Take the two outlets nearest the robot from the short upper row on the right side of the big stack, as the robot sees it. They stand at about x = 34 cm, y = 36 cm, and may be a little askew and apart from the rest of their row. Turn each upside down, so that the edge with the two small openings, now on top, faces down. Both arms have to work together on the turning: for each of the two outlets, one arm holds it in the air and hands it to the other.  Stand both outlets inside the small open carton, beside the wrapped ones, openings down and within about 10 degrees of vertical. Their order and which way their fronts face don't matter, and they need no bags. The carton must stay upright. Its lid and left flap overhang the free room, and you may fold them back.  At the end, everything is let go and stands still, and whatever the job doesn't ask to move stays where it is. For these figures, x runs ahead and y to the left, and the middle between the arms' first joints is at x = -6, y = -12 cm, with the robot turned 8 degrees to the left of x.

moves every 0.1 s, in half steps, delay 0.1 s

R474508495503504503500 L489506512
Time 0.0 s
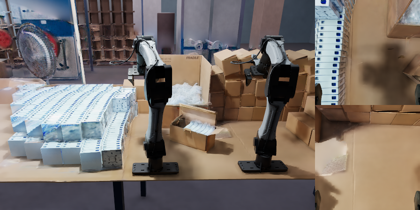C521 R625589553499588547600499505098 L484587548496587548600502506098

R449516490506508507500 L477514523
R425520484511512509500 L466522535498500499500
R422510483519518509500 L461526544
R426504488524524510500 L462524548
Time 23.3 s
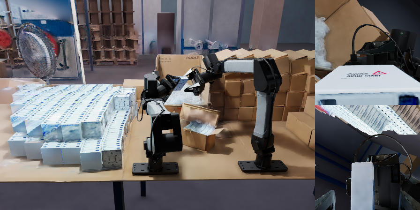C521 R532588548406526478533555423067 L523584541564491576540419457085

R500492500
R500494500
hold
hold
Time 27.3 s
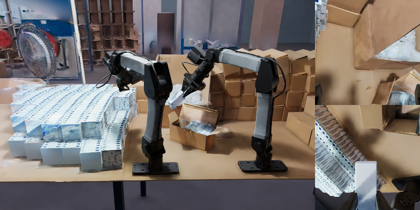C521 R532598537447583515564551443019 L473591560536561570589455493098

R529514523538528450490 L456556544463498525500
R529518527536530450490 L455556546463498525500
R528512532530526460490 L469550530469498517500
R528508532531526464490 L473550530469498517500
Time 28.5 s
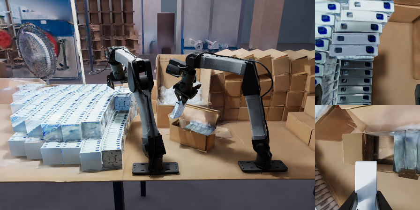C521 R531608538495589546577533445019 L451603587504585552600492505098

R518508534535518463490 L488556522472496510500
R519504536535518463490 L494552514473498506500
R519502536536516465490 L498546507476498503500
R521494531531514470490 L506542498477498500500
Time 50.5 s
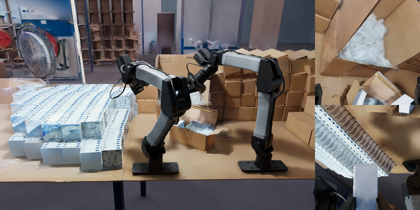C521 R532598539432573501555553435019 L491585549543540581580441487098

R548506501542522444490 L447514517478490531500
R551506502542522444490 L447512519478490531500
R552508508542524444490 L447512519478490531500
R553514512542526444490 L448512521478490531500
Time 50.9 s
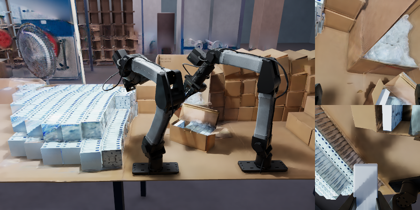C521 R533600535450585516565549442019 L482586552529554579589455498098

R551520519542528442490 L450512522478490531500
R546524524541528440490 L448512523478490531500
R542526530543528440490 L446510524478490531500
R542526532543526440490 L444510524478488531500
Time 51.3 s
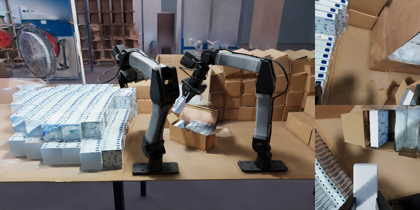C521 R534605533472591531572541444019 L473588556514566574596472507098

R541524536546526441490 L444510524478488533500
R541522540546526441490 L446510524478488531500
R540508538539520454490 L461506515484492523500
R538504539539518456490 L465506514487492518500
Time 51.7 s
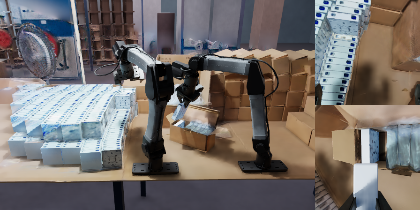C521 R533612535494590544576532444019 L465589560499574567598489514098

R538500539538516458490 L470506513488494516500
R531500537538514458490 L471504516488494516500
R532496531531512464490 L481502514493496510500
R533490530528510467490 L490502509495498505500
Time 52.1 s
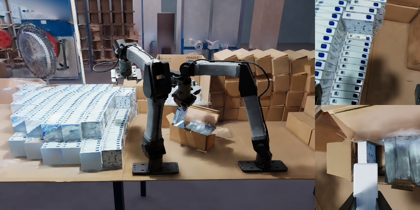C521 R533617537507585551577528443019 L461589561490577563598499517098

R533484530529508469490 L497500505
R531484529529508469490 L502500506
R530490527527506465490 L504498507
R530490525526506466490 L504498507
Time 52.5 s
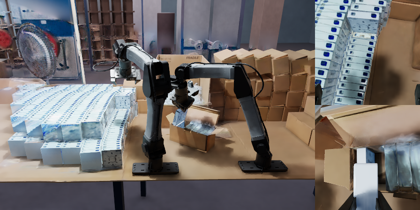C521 R533618539514582555577526441019 L460590561488578562598501518098

R530488527526504466490 L504498507
R532480524523502471490 L502500506
R533476520522502475490 L503502503
R532472518521500477490
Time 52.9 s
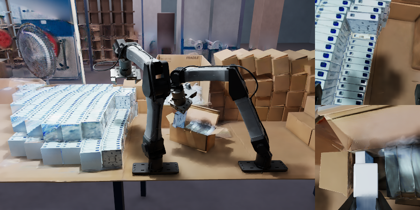C521 R533621540519580557577524440019 L460590562488578562598501518098

R532472518519500478490
R532472518519500478490
R532472516519500478490
R529476515517498479490
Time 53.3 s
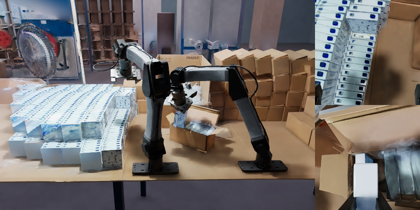C521 R534619540521578559577524441019 L460590562489578562598501518098

R525480514513498482490
R518486512511498487490
R511490509508500491490
R506494507505500495490
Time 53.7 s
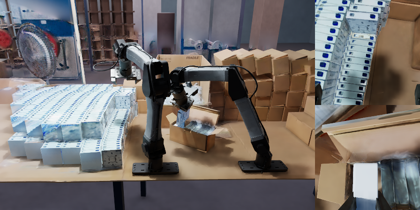C521 R537617542526574563579521442019 L460590562489578562598501518098

R501496504
hold
hold
hold
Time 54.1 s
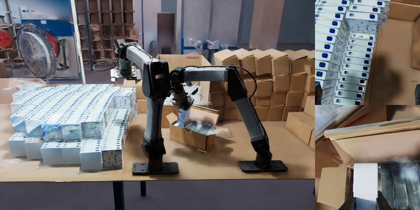C521 R537617542527572564579521442019 L460590562489578562598500518098

hold
R501508502
R501514504
R503516503498500499490
R503522503
R501528504
R501530504496500499490
R497530505
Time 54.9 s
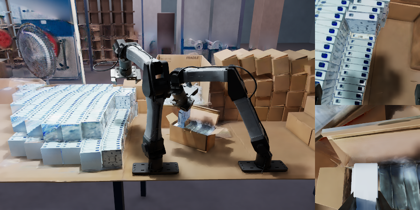C521 R537618542528572563579520442019 L461590562489578562598500518098

R497532503496500499490
R496534501
R495534497
R491532492494498500490
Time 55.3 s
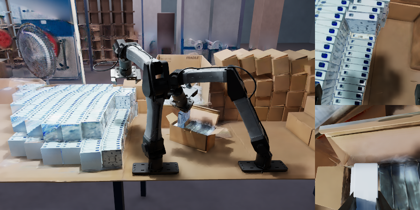C521 R537620542529572563579519442019 L461590562489578562598500518098

R491528492
R491528490494500500490
R489530484492500502490
R489530482492500502490
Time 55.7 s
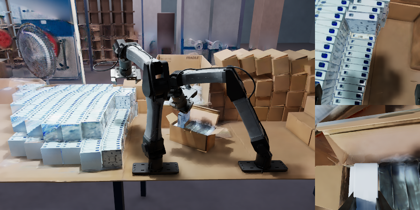C521 R536622542529572563580518442019 L461590562489578562598500518098

R492530486487498506490
R493534490481498507490
R493536491480498510490
R494538493474496512490
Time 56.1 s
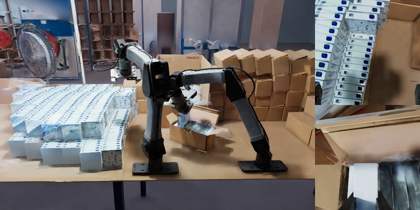C521 R537622542529572563580517443019 L461590562489578562598500518098

R494540493471496515490
R493534491471496516490
R493530491472496518490
R491524492474494518490
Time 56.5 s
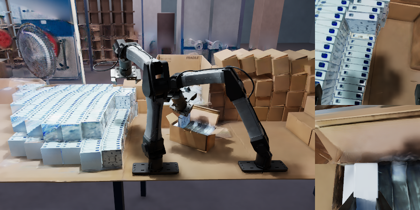C521 R537627544529577557580513442019 L461590562489578562598500518098

R493518491476496519490
R492520494474496520490
R494522493474496520490
R494520493476496517490
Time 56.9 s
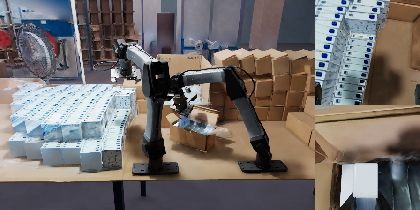C521 R538629545527581552580511442019 L461590562489578562598500518098

R494518493480496516490
R492518494482496516490
R492516494483496513490
R493516496485496513490
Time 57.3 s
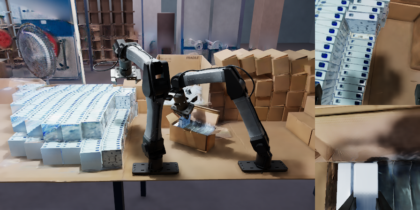C521 R538631546525584548581509441019 L461590562489578562598500518098

R493518496485496513490
R493520496486498510490
R493522498486498510490
R491526498488498508490
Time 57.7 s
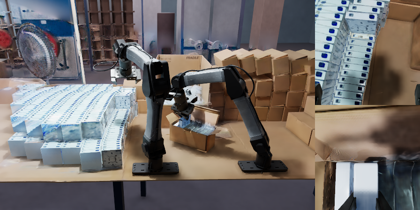C521 R538632546524586546581508442019 L461590562489578562598500518098

R491528498488498508490
R491532498487498506490
R492536500487498504490
R492538500486500502490
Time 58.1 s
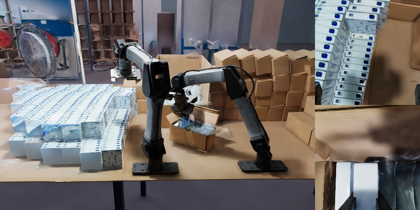C521 R538633546524586544581507442019 L461590562489578562598500518098

R491540498488500501490
R489536499488500503490
R487528499489500505490
R487528499489500505490
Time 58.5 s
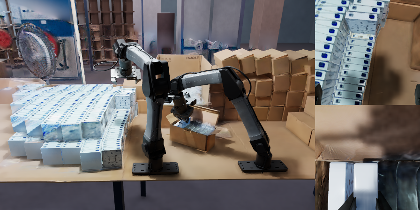C521 R538637546527586542581503442019 L461590562489578562598500518098

R488530501491500505490
R486528502491500507490
R486526502491500507490
R486528502491500507490
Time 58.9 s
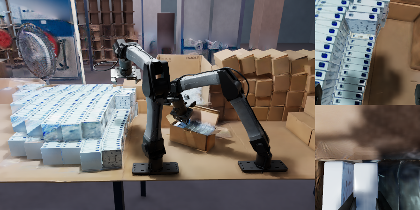C521 R538640546529586541581501442019 L461590562489578562598500518098

R486530502491500507490
R486534502491500507490
R486540502491500505490
R486544502491500505490
R486544502491500505490
R487544499491500505490
R489542499490500503490
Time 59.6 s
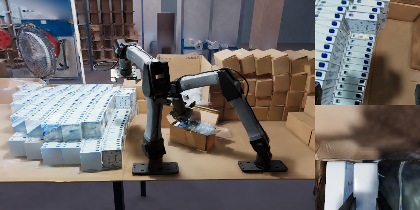C521 R538640547528586542581502442019 L461590562489578562598500518098

R489544499490500503490
R491542496490500503490
R493542496488500503490
R493542496488500501490
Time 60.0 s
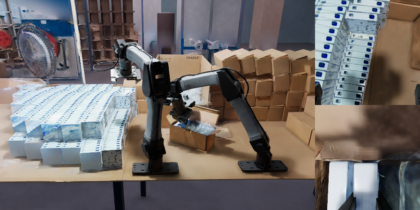C521 R537640547528586543581503442019 L461590562489578562598500518098

R495544495488500501490
R495544495488500501490
R495542495488500501490
R494544493488500501490
R495536495488500501490
R495528495487500499490
R495520497487500499490
R495512497487500499490
R497506497490502501490
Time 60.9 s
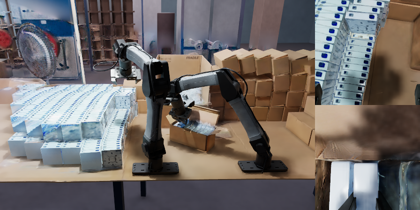C521 R537640548529586542582501443019 L461590562489578562598500518098

R497500497490502501490
R499494496490502503490
R499490498490502503490
R499492496492502502490
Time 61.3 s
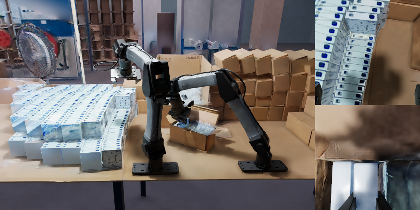C521 R536639548530586541582499442019 L461590562489578562598500518098

R501500496492502502490
R505508495490502501490
R505512495490502501490
R503512495492502500490
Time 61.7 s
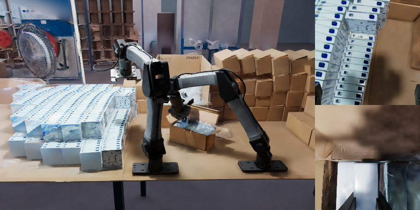C521 R536637548529586541582500442019 L461590562489578562598500518098

R503512495492502502490
R503510495492502502490
R501506496494502502490
R501504496
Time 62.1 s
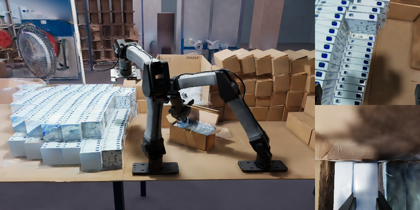C521 R536638548529587539581499441019 L461590562489578562598500518098

R501504496
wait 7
R499506498
R499512498498500501490
R502516499
R500520500
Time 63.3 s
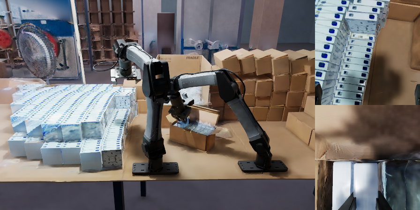C521 R537639547530588537581497441019 L461590562489578562598500518098

R496518501
R491516505
R491516505
R490516507502498506490
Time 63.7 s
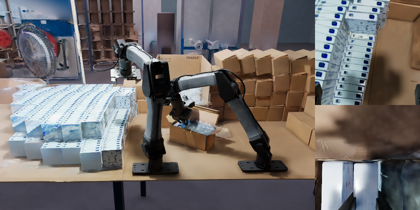C521 R538641547531588536581496441019 L461590562489578562598500518098

R490518507502498506490
R490518507504498505490
R489516505504498505490
R489516505504498505490
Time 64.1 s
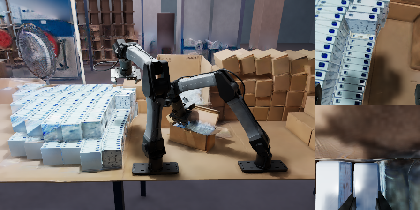C521 R538644547531588536581495441019 L461590562489578562598500518098

R490510507504498505490
R490506507504498505490
R500500500500500500490
hold
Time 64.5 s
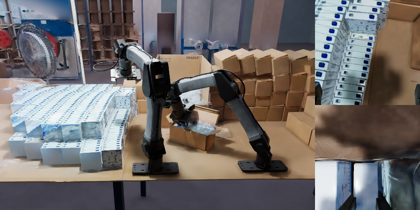C521 R538645547531588536581496441019 L461590562489578562598500518098

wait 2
R497500503500500500514
R495500505500500500510
R495500505500500500509
hold
R502488499
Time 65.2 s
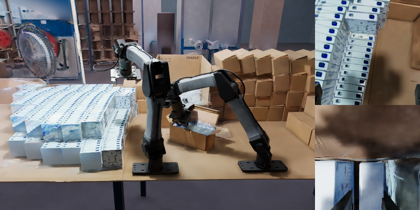C521 R537645547530588536581497441029 L461590562489578562598500518098

R506474498
R505456495
R505440495
R501420487509496502500
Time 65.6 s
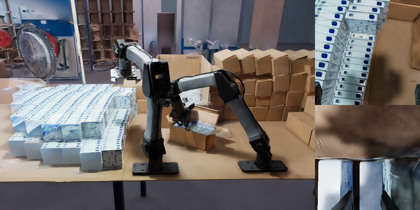C521 R537641546531589535581495441029 L461590562489578562598500518098

R499408482516494506500
R498408471528490511500
R493398467543484519500
R496398470555484524500
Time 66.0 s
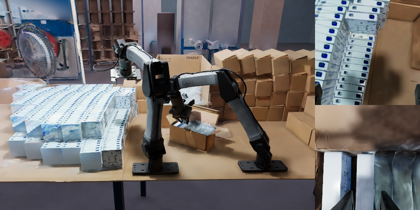C521 R538634541529587539584497445029 L461590562489578562598500518098

R490408480560484529500
R480418489564486534500
R477422492564486536500
R475420493565486538500
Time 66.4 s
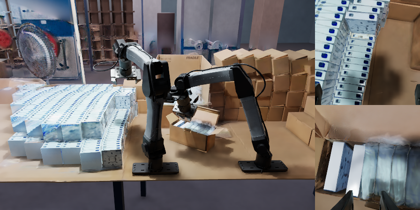C521 R539627533518579559589513456029 L461590562489578562598500518098

R473414493563486538500
R476424505549494534540
R479436514537500529540
R483448519527504523540
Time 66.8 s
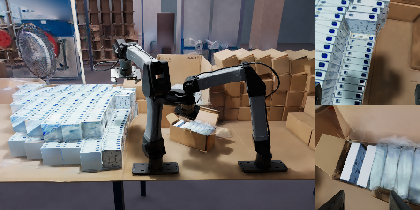C521 R536621530506569573590527467068 L461590562489578562598500518098

R490456517523504521530
R491460513519502517521
R493462512518502518506
R494464510515502516500
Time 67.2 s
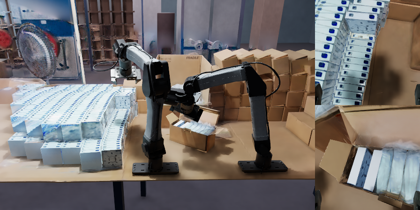C521 R536620532504565576589532468097 L461590562489578562598500518098

R495472505512502511500
R497484503506500507500
hold
hold
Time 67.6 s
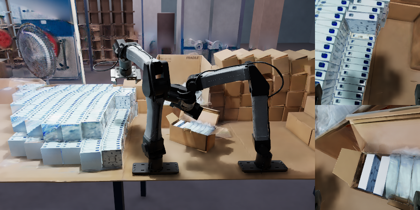C521 R535616533501561579587539469097 L461590562489578562598500518098

hold
hold
hold
hold
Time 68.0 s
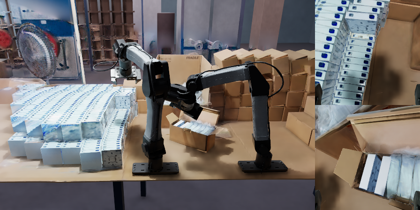C521 R535616533501561579587539469097 L461590562489578562598500518098

hold
hold
hold
hold
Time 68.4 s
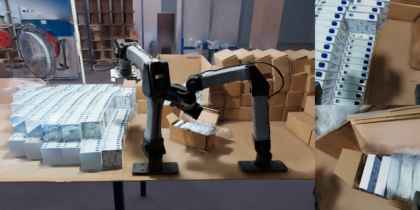C521 R535616533501561579587539469097 L461590562489578562598500518098

hold
hold
hold
hold
